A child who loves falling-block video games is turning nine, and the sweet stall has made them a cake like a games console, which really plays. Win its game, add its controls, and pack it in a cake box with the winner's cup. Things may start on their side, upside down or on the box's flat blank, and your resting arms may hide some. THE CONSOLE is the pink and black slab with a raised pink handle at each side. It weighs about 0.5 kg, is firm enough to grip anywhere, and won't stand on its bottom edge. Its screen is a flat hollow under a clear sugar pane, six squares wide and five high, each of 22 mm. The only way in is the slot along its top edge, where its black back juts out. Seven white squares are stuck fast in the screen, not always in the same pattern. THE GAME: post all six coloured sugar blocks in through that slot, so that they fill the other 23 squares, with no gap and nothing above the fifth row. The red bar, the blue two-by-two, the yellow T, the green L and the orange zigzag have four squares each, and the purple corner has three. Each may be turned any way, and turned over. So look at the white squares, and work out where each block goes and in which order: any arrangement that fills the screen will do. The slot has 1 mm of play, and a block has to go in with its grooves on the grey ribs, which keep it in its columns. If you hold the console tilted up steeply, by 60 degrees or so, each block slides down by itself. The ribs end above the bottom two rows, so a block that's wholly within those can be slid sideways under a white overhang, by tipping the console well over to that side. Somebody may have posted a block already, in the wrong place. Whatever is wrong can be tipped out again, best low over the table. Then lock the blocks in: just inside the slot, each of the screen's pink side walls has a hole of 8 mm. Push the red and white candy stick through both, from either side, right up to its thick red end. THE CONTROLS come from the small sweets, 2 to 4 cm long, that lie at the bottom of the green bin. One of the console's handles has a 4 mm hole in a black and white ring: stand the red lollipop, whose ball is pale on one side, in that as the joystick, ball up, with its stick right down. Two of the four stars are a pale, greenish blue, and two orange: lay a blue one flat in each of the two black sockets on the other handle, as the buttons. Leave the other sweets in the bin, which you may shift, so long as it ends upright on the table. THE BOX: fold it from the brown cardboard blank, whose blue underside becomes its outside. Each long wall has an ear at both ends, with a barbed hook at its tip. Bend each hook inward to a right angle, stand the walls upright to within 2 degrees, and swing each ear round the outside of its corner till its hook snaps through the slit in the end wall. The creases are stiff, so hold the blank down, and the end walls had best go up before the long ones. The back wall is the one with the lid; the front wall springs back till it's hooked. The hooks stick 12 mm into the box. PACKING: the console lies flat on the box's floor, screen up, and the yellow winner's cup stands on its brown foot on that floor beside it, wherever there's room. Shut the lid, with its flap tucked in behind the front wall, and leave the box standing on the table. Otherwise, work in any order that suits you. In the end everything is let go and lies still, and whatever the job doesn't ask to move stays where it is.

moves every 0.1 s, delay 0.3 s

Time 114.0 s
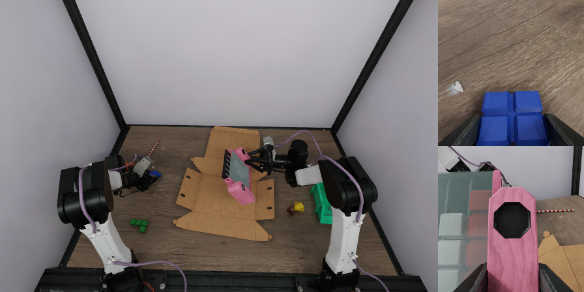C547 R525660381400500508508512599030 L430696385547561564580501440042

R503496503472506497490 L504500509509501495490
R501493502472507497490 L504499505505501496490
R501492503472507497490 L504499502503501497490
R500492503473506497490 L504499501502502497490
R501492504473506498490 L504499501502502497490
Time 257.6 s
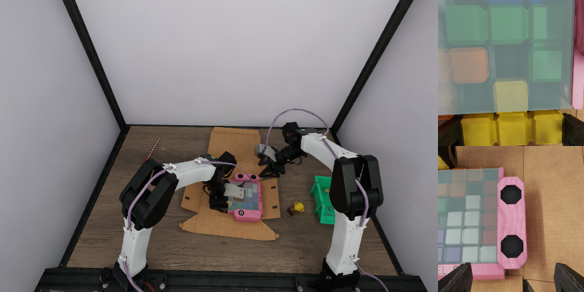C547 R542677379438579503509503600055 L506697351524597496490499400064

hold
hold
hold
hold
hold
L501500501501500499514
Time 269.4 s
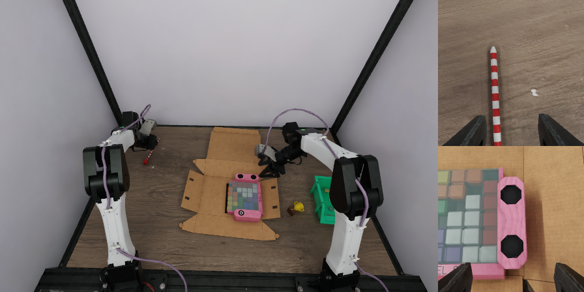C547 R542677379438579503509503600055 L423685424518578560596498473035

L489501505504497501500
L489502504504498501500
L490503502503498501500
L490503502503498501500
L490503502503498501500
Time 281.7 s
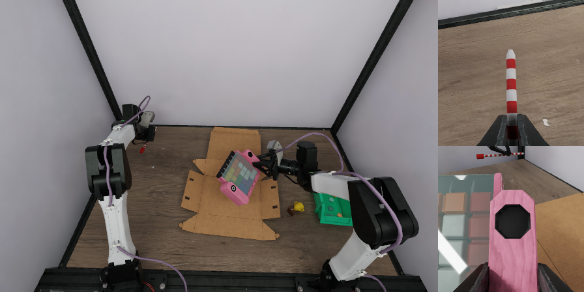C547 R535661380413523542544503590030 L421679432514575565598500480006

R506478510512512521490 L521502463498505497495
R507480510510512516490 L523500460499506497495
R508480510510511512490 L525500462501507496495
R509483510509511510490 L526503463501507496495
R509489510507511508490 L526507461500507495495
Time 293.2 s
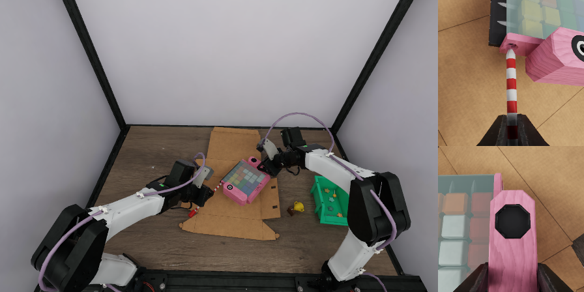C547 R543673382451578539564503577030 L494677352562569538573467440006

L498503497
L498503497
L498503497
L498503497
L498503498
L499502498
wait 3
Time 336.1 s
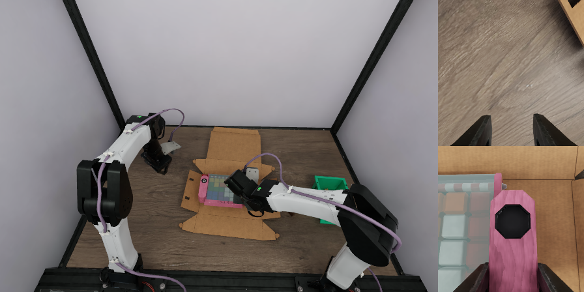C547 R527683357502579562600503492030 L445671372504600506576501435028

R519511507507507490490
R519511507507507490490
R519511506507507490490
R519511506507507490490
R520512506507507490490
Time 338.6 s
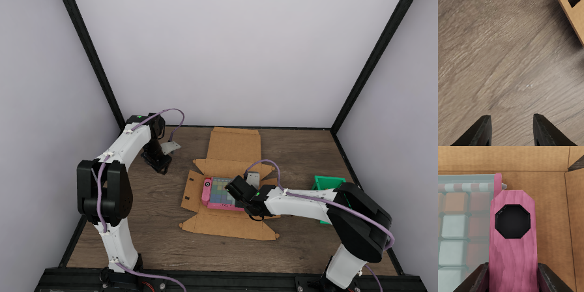C547 R530689358507577563600499490030 L445671372504600506576501435028

R510494506505504495490
R510494506505504495490
R507497504505503496490
R504501503505503496490
R503504503505503496490
R502507502504503496490
R504506502504503496490
R504507499502502496490
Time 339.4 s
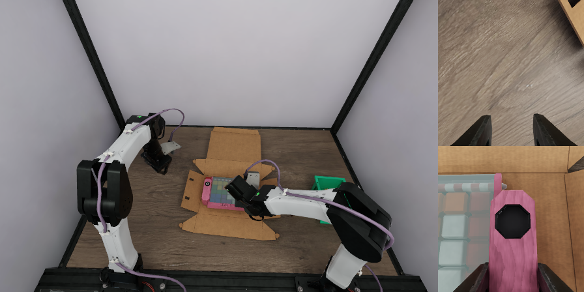C547 R530690358507577564599499490030 L445671372504600506576501435028

R504507497500501496490
R504509495499500497490
R503510494498500497490
R503510494498500497490
R504510494498500497490
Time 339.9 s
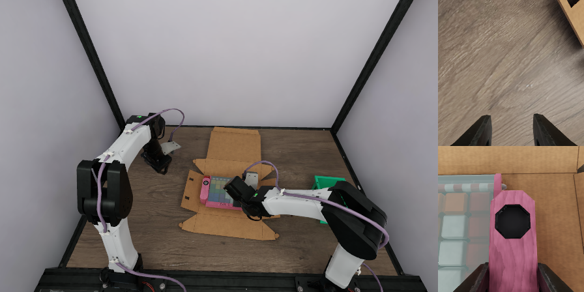C547 R528691359506576565599502489030 L445671372504600506576501435028

R503510494498500497490
R503510494498500497490
R504510494498500497490
R503510494498500497490
R503510494498500497490
R503510494498500497490
R503510494498500497490
R503510494498500497490
R504509494498500497490
R504509494498500497490
R503507498499500499505
R503504501500500500500
R503504501500500500533
R503504501499500500532
R505505499498500498524
R512511493494499493500
R515513490493499491500
R516514489493499491500
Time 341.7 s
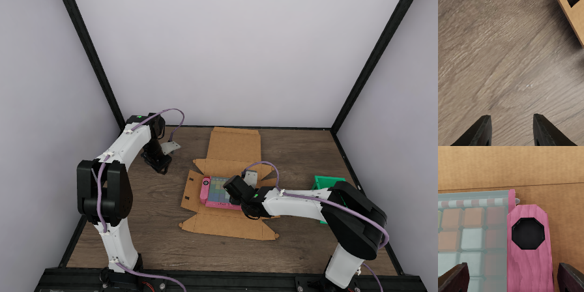C547 R525689362501572569599509489060 L445671372504600506576501435028

R515514489493499490500
R515500484493498490500
R514487478493498490500
R519467479492500490500
R524447482492503491500
R539451488492511492500
R555470486489518492500
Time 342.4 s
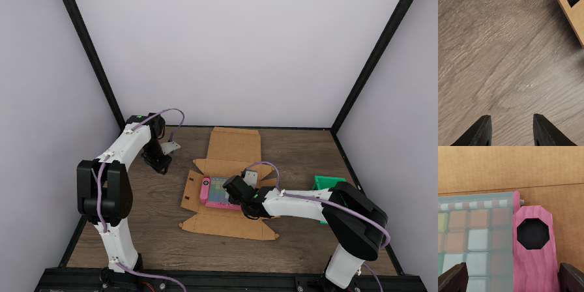C547 R524687360500572569599511489061 L445671372504600506576501435028

R571497483485523489495
R578510483483527488495
R576508483484528490493
R572501483486528492500
R571497483487528493495
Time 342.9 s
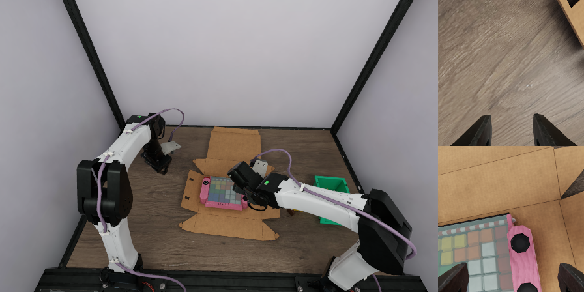C547 R530671360505574567595518474059 L445671372504600506576501435028

R569495482487527494500
R569496481487527494495
R568497479486527495500
R566497477485527496495
R564497475484526497500
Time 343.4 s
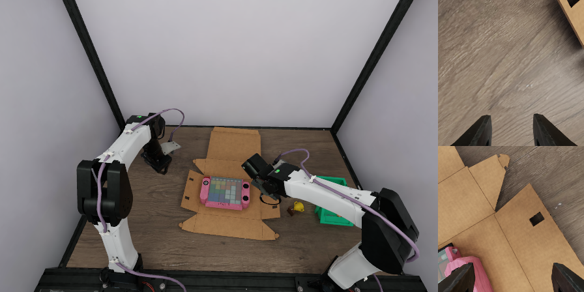C547 R549672361524580556579518441052 L445671372504600506576501435028

R562496474483526497495
R561497472482525498500
R560497471482525498495
R559500470481525499500
R557501468480525499495
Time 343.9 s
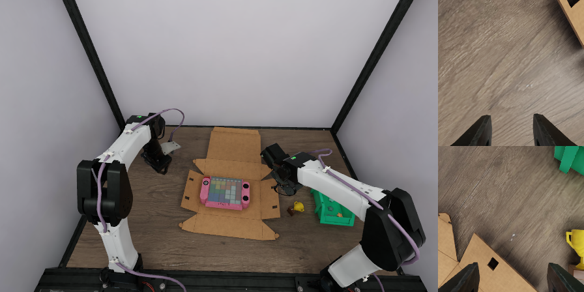C547 R568671361536583542552519417045 L445671372504600506576501435028

R554502468479524500500
R539504467479516499500
R535504466479514500500
R530503466479513500500
R531502467480513501500
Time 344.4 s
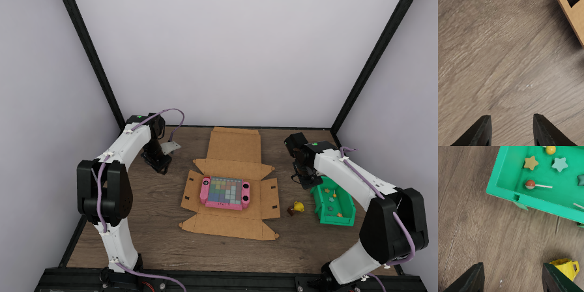C547 R587669362542587526520519404039 L445671372504600506576501435028

R527502468480511500500
R522503466480508500495
R517502467480506500495
R517502467481506501500
R517501467481506501500
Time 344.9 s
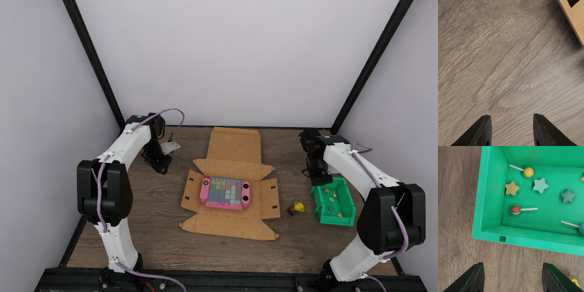C547 R596669362543589516502517401038 L445671372504600506576501435028

R515501467481505501500
R514501467481505501500
R513502467481505501500
R511502466481503501500
R508502466482501500500
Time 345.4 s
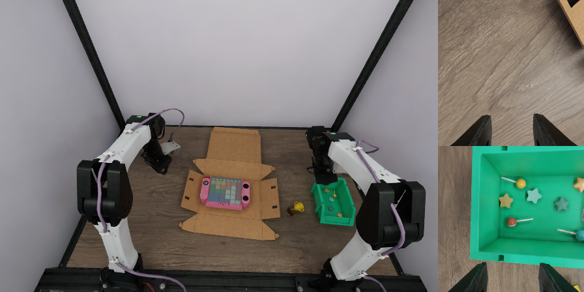C547 R601668362542590511493515401034 L445671372504600506576501435028

R505501467482500500500
R504501467482499500500
R504501467482499500500
R504501467482499500500
R504501467482499500500
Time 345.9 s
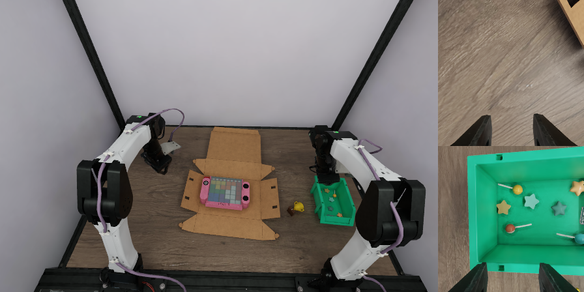C547 R603669361542590508489514402034 L445671372504600506576501435028

R504501467482499500500
R504501468482499500500
R504501468482499500500
R504501469483499500500
R503501470484499500500
R503501470484499500500
R503501470484499500500
R503501470484499500500
R503501470484499500500
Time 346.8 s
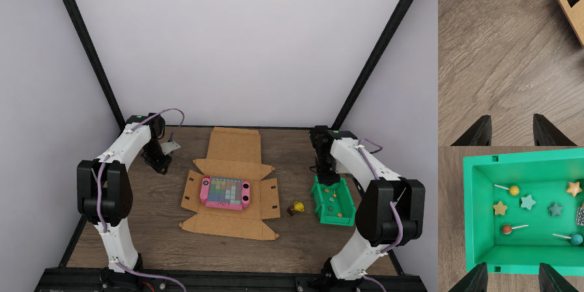C547 R603669361542591507489512401034 L445671372504600506576501435028

R503501470484499500500
R503501472485499500500
R502500475487499500500
R501500479489499500500
R500499481490498500500
R500499483491498500500
R500499483491498500500
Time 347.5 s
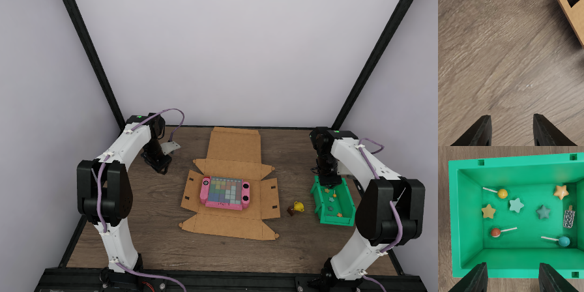C547 R604669358542591502488507401034 L445671372504600506576501435028

R500499483491498500500
R500499483491499500500
R500499483491499500500
R501500486491491501500
R502502488492483501500
R502503490492476502500
R502503490493472502500
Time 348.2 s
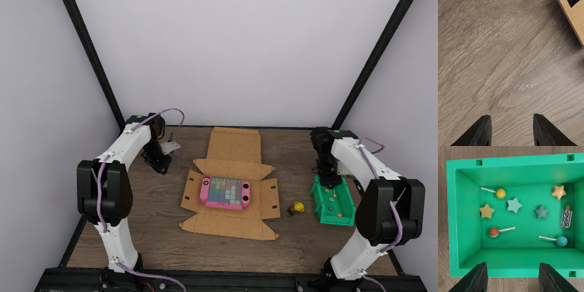C547 R604669358541591501489506401034 L445671372504600506576501435028

R501502492494469502500
R501501494495468503500
R501503495495467503500
R500504495495467503500
R499505495495466503500
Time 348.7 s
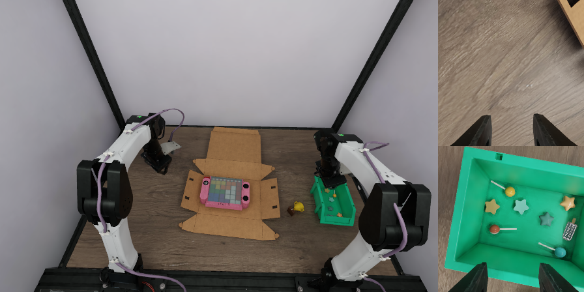C547 R605670358538592508513503401034 L445671372504600506576501435028

R497504496496466503500
R497504497496466503495
R497505497497466503495
R496505497497466503500
R496506496497465503500
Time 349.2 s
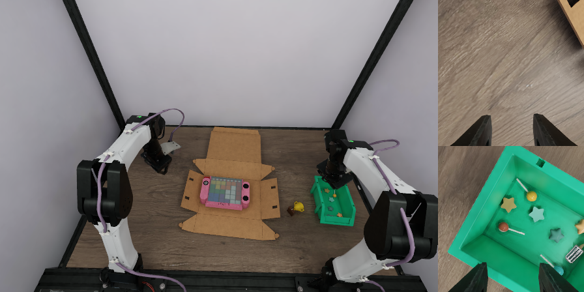C547 R607671361530593520546504411034 L445671372504600506576501435028

R495505497497465503500
R494505497498465503500
R493505497498465504500
R492506497498465504500
R492507497497465504500
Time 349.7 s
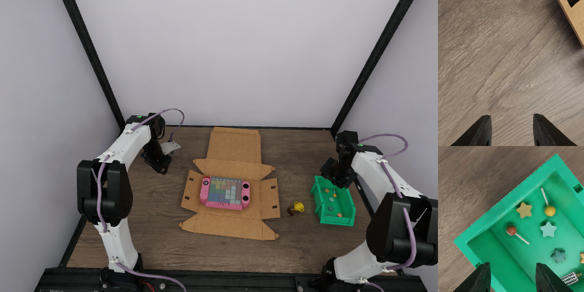C547 R608672364518594528573506432030 L445671372504600506576501435028

R492508497497465504500
R491508499497465505500
R492506501498465505500
R492507502499465506495
R491510500499465506495
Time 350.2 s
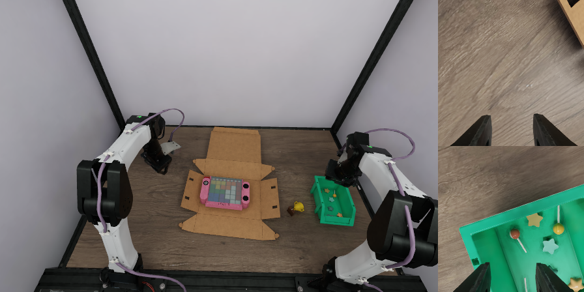C547 R609673365504595532592509462030 L445671372504600506576501435028

R489515496498473505500
R487515494497481505500
R487512493498488504500
R489512493498492504500
R490514492498494504500
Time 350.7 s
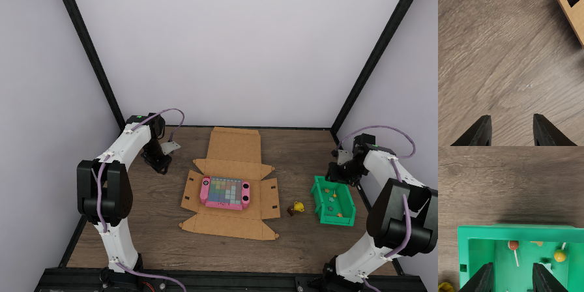C547 R610677368491594531599512493026 L445671372504600506576501435028

R490517490497495504500
R490519488496495504500
R490517489496496504500
R490513489496496504500
R490511489496497504500
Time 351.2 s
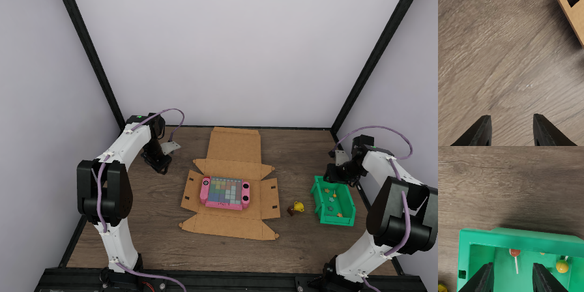C547 R610679369489594532599512500026 L445671372504600506576501435028

R490509489496497504500
R490509488495497504500
R490510488495497504500
R490510488495497504500
R490509488495497504500
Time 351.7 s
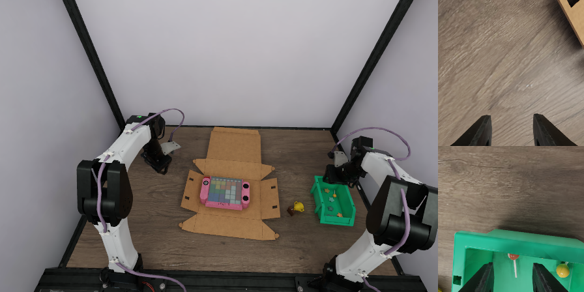C547 R610680370489594533599512501026 L445671372504600506576501435028

R490508488496497504500
R490508488496497504500
R490508488496497504500
R490508488496497504500
R490508487495497504500
R491507488496498504500
R493505491496498503500
R494504492497499503500
R494503492497499502500
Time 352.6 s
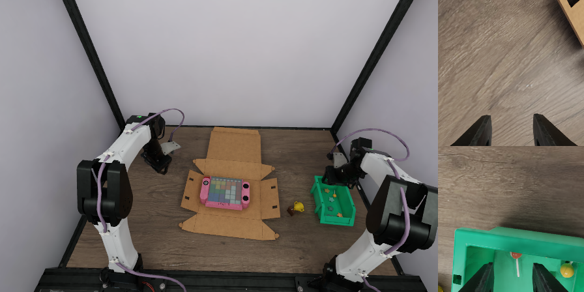C547 R609682369487594531599513502026 L445671372504600506576501435028

R495503492497499502500
R495503492497499502500
R495503492497499502500
R495503492497499502500
R495503493497499502500
R495503493497500502500
R495503493497500502500
R496502494497500502500
R496502494497500502500
R496502494
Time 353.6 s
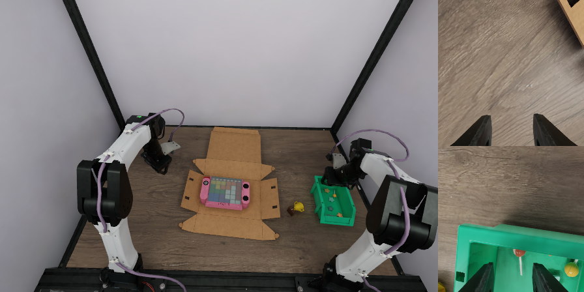C547 R608682368486594531599514503026 L445671372504600506576501435028

R496502495
R497502495
R497501495
R498514494
R498524493
R499529493
R501527496
R503521501
R503516504
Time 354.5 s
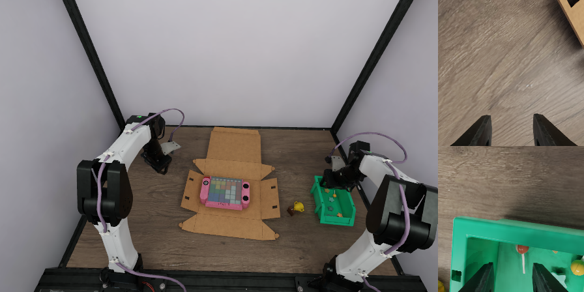C547 R608686366485595528599515503026 L445671372504600506576501435028

R502514503
R501510503
R500509502
R500509502
R500510501
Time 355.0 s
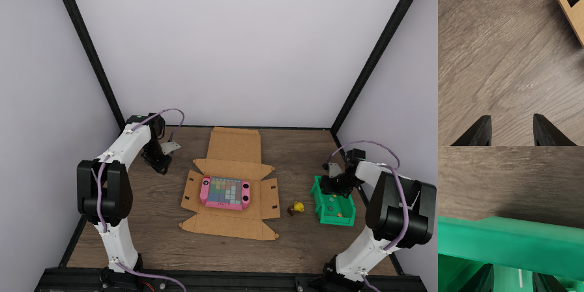C547 R608694365484595527599516502026 L445671372504600506576501435028

R500512500
R499510500
R499507500
R500504500
R500502500
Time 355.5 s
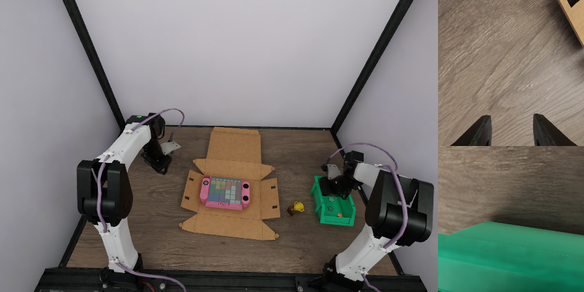C547 R608697365485595528599515502026 L445671372504600506576501435028

R499502499
R499503499
R499503499
R499502499
R499503498
R499503498
R499503498
R499502498
R499502499
R499502499
R499502499
R499502499
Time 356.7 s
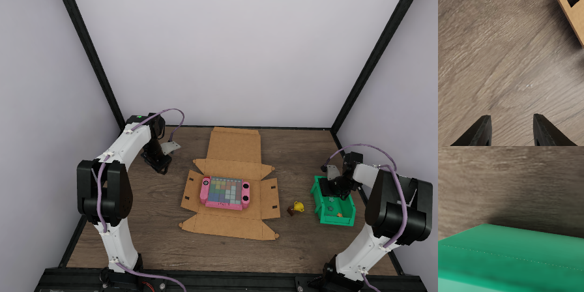C547 R608698366485595529599515503026 L445671372504600506576501435028

R499502499
R499502499
R499502499
R499502499
R500502499
R499502499
hold
R499502499
R500502499
R499502499
R500502499
R499502499
R500502499500500500495
R500502499500500500495
R499502498499500500495
R499501498499500500495
R499501498499500500495
R499501497499500500495
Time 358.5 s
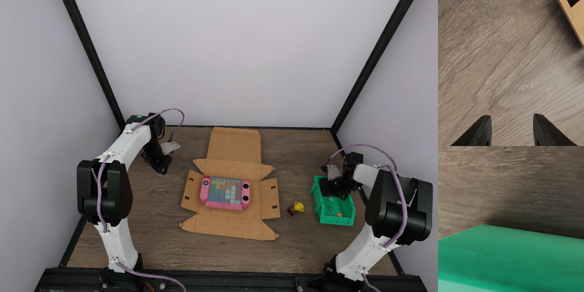C547 R608698366484594530599515502021 L445671372504600506576501435028

R499501497499500500495
R498501497499500500495
R498501497499500500495
R498501497498500500495
R498501497498500500495
